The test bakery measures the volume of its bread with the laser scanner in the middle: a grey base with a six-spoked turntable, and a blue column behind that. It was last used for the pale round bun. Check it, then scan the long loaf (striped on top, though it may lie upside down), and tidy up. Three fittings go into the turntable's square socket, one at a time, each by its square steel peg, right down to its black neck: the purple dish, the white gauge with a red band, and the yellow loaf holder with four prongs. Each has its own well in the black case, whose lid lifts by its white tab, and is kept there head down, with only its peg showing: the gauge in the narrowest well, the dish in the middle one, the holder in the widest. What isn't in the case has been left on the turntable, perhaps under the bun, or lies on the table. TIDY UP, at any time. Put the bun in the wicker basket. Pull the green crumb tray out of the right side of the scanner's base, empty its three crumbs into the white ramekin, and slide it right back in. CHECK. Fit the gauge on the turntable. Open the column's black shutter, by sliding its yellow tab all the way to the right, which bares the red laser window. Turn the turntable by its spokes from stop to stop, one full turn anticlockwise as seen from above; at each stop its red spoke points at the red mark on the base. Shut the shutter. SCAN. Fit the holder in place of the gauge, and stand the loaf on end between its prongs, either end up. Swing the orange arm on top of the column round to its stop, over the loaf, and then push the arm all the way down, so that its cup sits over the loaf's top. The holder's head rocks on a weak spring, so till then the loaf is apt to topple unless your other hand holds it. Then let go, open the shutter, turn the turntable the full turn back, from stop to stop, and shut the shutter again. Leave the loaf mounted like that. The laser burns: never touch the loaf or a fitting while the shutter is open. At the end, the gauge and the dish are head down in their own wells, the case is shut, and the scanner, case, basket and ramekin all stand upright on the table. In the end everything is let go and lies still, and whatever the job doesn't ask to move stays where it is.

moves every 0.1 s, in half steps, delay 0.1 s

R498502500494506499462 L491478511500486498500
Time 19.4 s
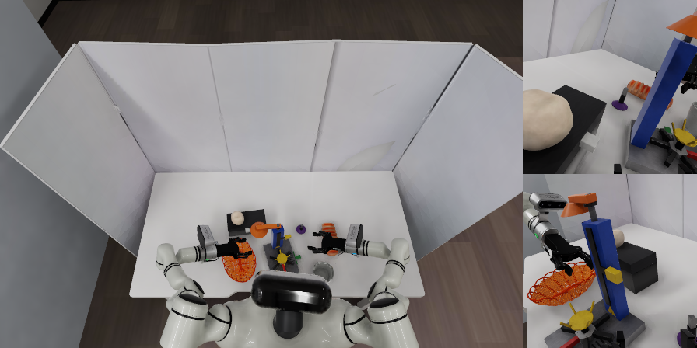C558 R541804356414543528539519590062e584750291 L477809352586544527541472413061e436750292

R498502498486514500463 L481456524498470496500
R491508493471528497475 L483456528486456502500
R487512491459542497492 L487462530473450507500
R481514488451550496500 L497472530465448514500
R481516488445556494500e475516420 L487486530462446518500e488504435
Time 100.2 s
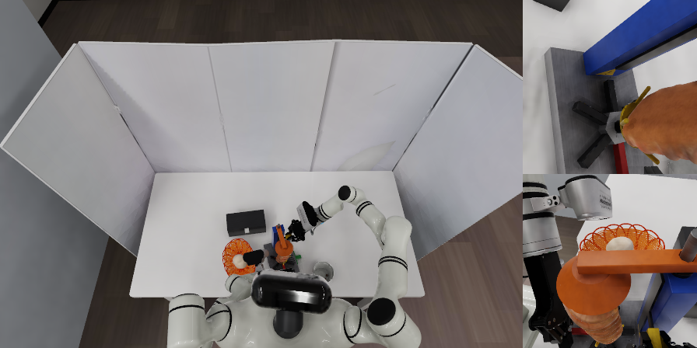C558 R517797358440578484475500597012e588714326 L521820330558575532579439501000e442754259

R525506507 L498514502
R529506507 L498504500e467498524
R521506506 Le468498522
R512506503 L494502501
R510506503
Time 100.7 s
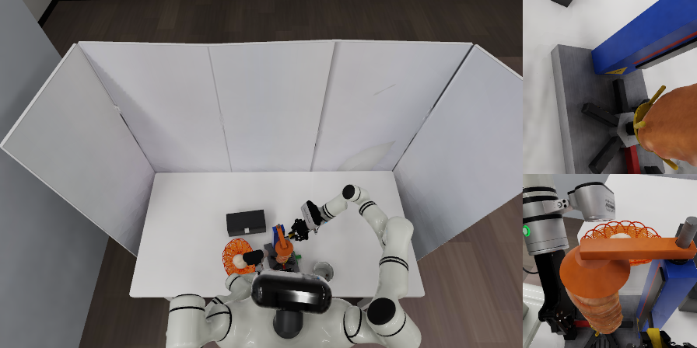C558 R520797359439578484474500597012e588714325 L521822330558575532579439501000e438754264

R510506503
R510506503
R510506503
R510506503
R510506503
R508504503
R508504503
R508504503
R508504503
R508504501
R504502502 L485500496507510505500
R500500500500500500490 L471498493511520511500
L454500499527548523500
L442502503540574536500e396462607
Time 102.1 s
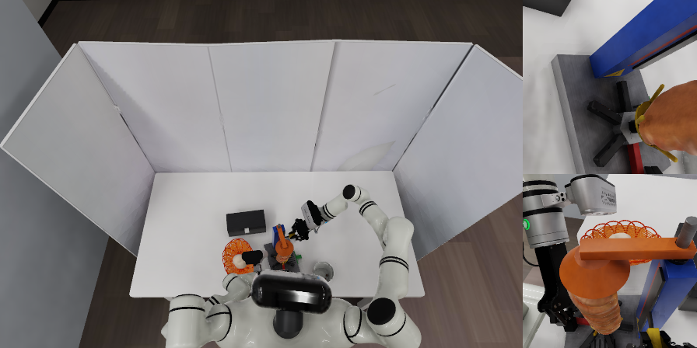C558 R520797359439578484475500597012e589714325 L517822329557576530582445485000e432752268

L438502519547582539500e401444636
L440502535549586539500
L451502548546580533500
L462502555544572529500
L476498557534552518500
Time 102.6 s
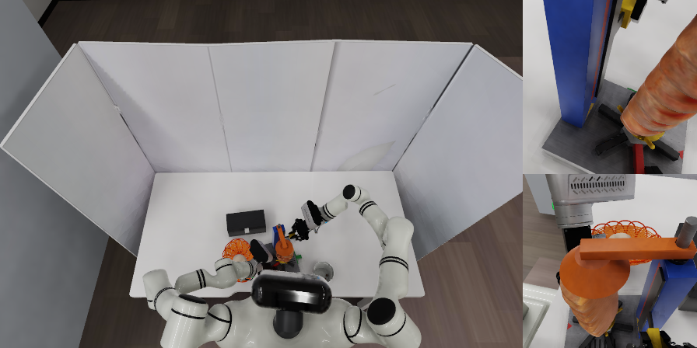C558 R520797359439578484475500597012e589714325 L504823334551583522553490416000e415739296

L490494555523536509500e502448570
L497496547517524504500e506460554
L503494542512516501500
L501482524506508499500
L496468519
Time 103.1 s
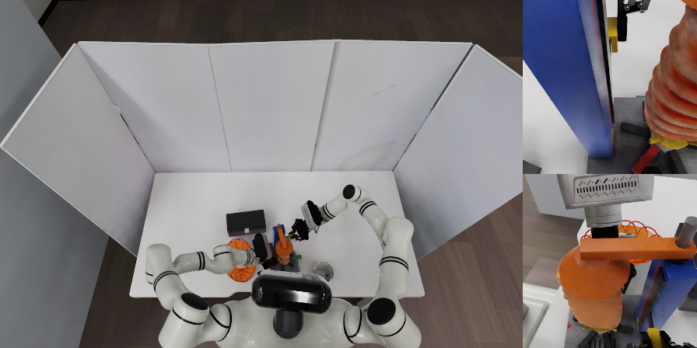C558 R520797359439578484475500597012e589714325 L502823344551583523528509404000e415729309

L491472473487480495500
L486482435475460495500
L508496416460436484500
L534496426452416471500
L557498439449410462500
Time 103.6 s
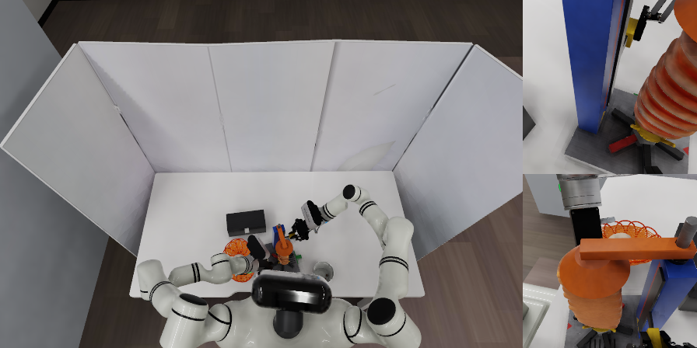C558 R520797359439578484475500597012e589714325 L502817334550583524561486422000e413736297

L567498454449410458500
L581502483453414457500
L589508504455418459500
L556518512475454475500e561522469
L523528511495488491500e510504515
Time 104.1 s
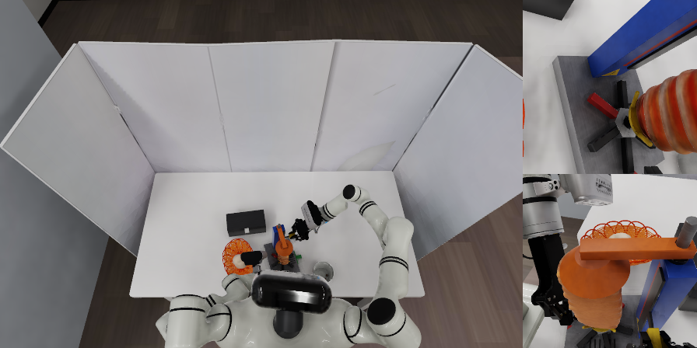C558 R520797359439578484475500597012e589714325 L519819328557576531581441495000e428752269

L473522511516526512500
L448506502529552525500
L435500514540572536500
L438502521547584541500
L444500541551588538500
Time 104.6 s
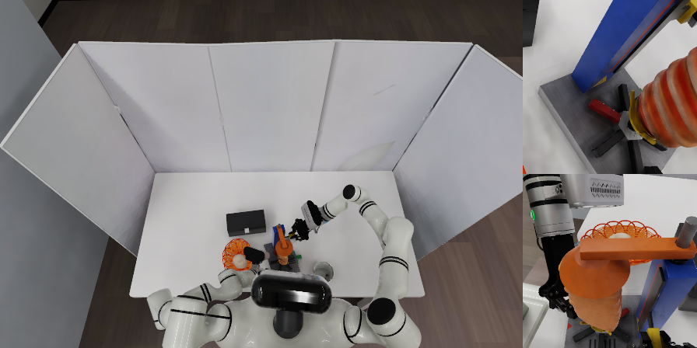C558 R520797359439578484475500597012e588714325 L511823329555580525579461452000e419745285

L453500548549588537500e480410637
L464498558541568527500
L477496563532550516500
L493496557523534507500
L504494556518524500500
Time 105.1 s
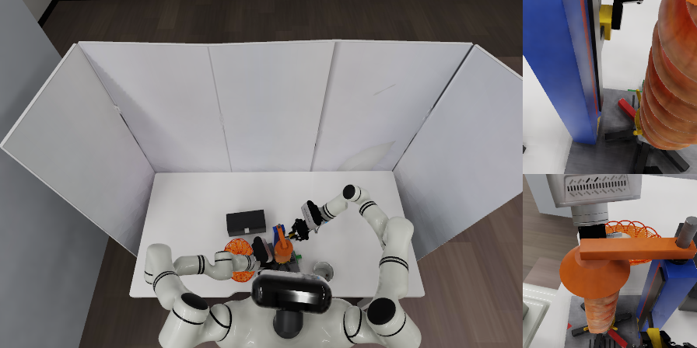C558 R520797359439578484475500597012e588714325 L502823339550584522535503407000e415728311

L502482536510512499500
L494468521
L493472473487480495500
L488482435475460495500e463548426
L506494417460436484500e477582392
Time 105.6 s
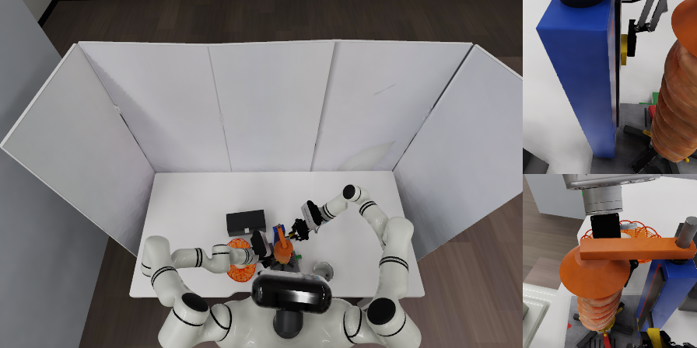C558 R520797359439578484475500597012e588714325 L501818342551583523537503407000e414725311

L533496422450416471500
L555498437449410462500
L567500454449408458500
L580506481451414457500
L589508502455420459500
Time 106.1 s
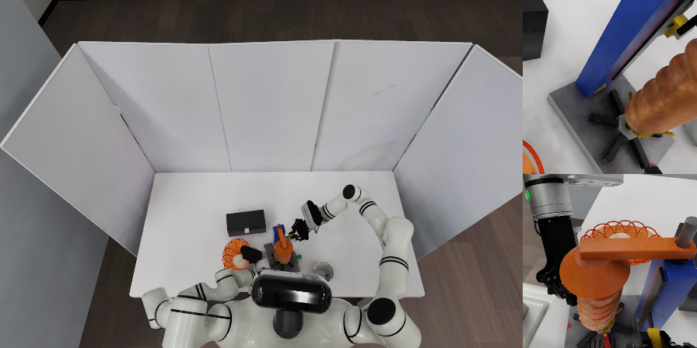C558 R520797359439578484475500597012e588714325 L509817328554580527581459459000e416745282

L556518512475454477500
L523528509493488491500
L477522509515524510500e460484551
L452504504529550523500e429464581
L435500516540570534500
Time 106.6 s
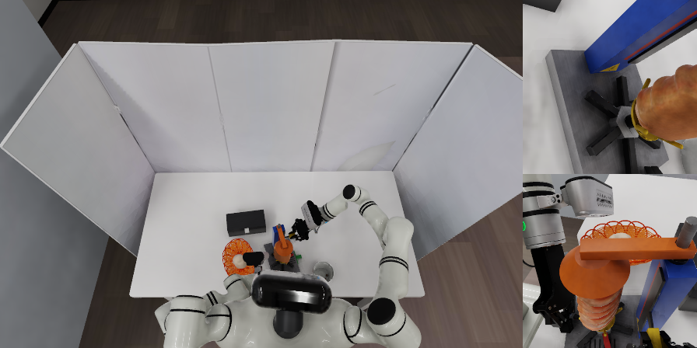C558 R520797359439578484475500597012e588714325 L517822328557576529582445483000e425750277

L440500523545580539500
L450500534544578535500
L458498541542574531500
L469500544535558524500
L481498542528544515500
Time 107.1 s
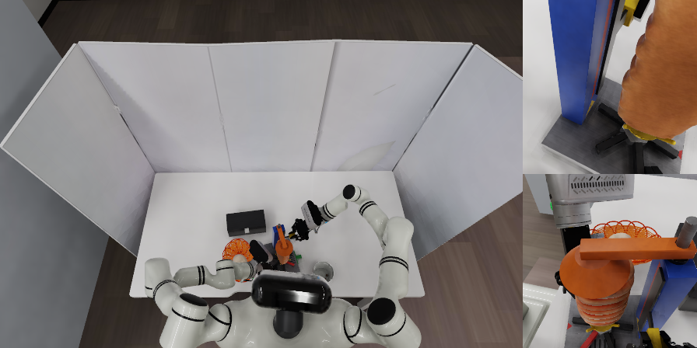C558 R520797359439578484475500597012e588714325 L505823333551583522557487419000e414734303

L490498535519532510500
L492498533515522506500
L497496525508514503500
L498498516504508502500
L499498512e497506494
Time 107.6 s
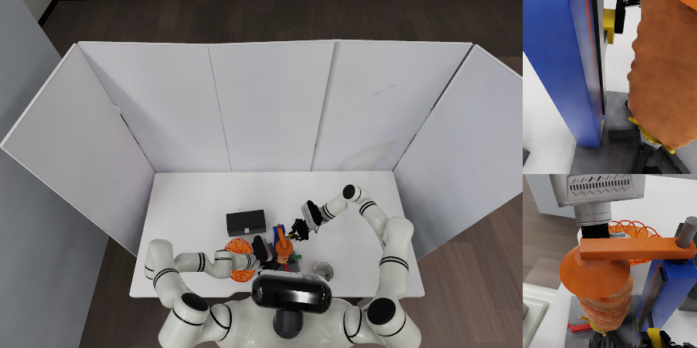C558 R520797359439578484475500597012e588714325 L502823340550584522536503407000e415726313

L499498508502502500500e496512486
L500502500
hold
L504500500
L504500500
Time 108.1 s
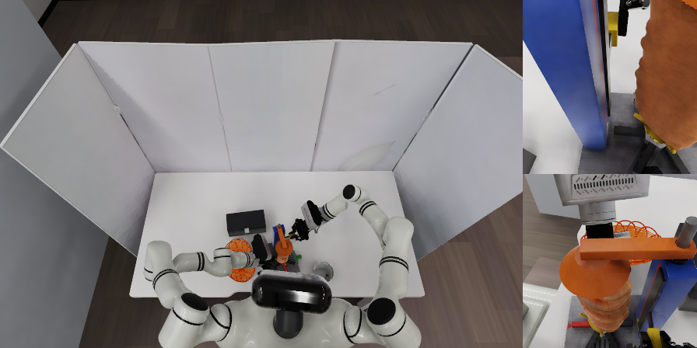C558 R520797359439578484475500597012e588714325 L502823341550584522534505406000e414726312

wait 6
R492500499 L493486493498496500500
R483500496 L484472488496492498500
R477500495 L461458480498494498500
R477500495 L441450477
R485500496 L441454479
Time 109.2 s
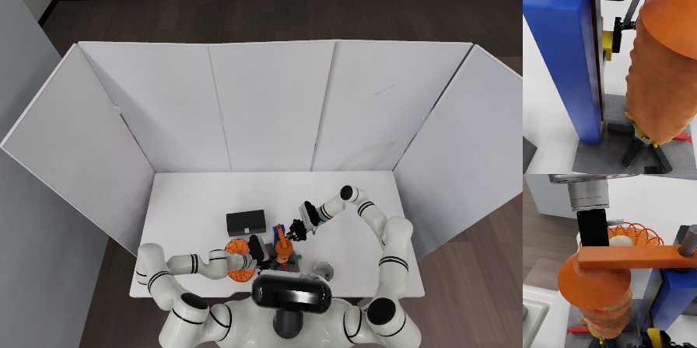C558 R518797358439578484475500597012e588714325 L498816337551583522537502407000e409724309

R492500499 L446462486
R496500498500500500514 L461472492500498502530
R496498498500500500510 L471480497500498502530
R504484502500498502508 L486488498500500500523
R512468503 L494496499498500500505
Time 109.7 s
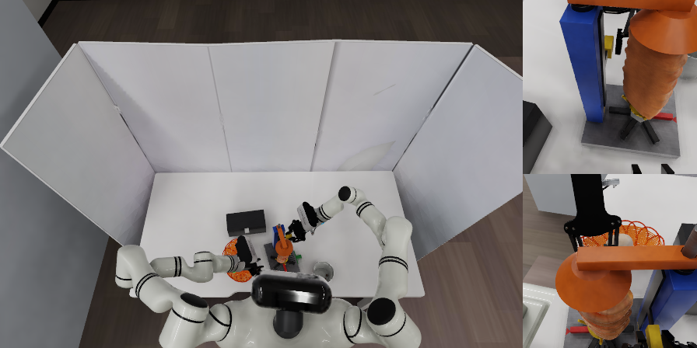C558 R518797358440579485475500597021e588713325 L489808334550583523538502407027e401715305

R527456509 Le499506494
R535452510 Le499510490
R529460509 L498504496
R519470506
R502480502
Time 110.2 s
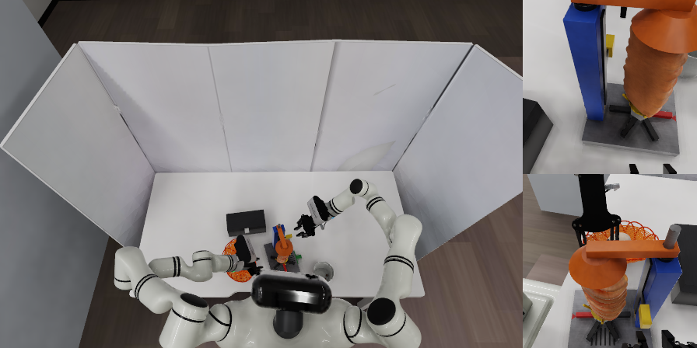C558 R526790360440579485474499597021e592709325 L489807334550584522538502407030e400715304

R494488501
R490490497
R490490497
R490490497
R489490495
R490490497
R490492497
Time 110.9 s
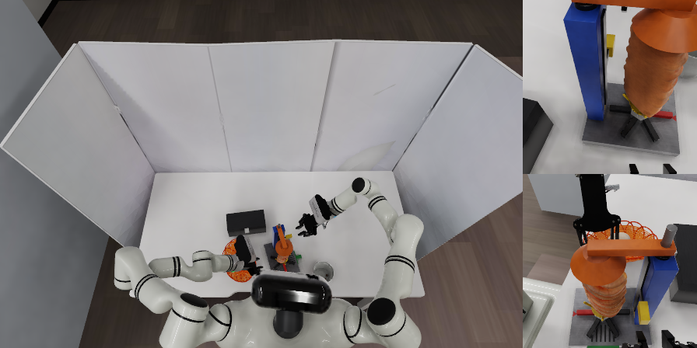C558 R527789361440579485474499597021e593708325 L488808334550584522538502407030e400715304

R490492497
R490492497
R490492497
R490492497
R489490495
R489490495
R494494499
R494496499
R494494499
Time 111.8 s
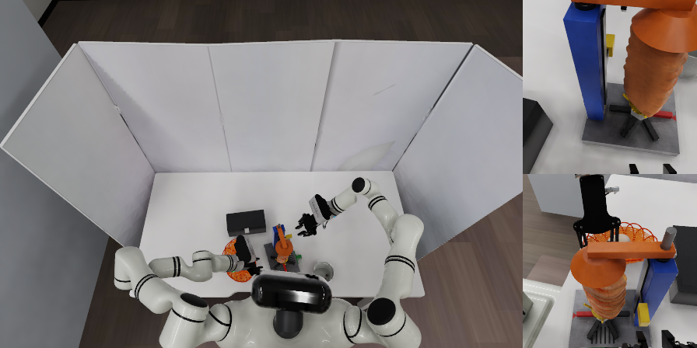C558 R527789361440578485474499597021e593708325 L488808334550584522538502407030e400715304

R494494497
R494494497
R494494497
R494494499
R494494499
R494496499
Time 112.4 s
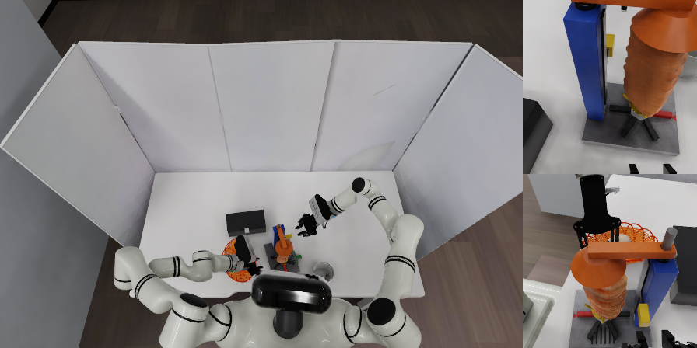C558 R527789360440578484474499597021e593708325 L488808334550584522538502407030e400715304

done
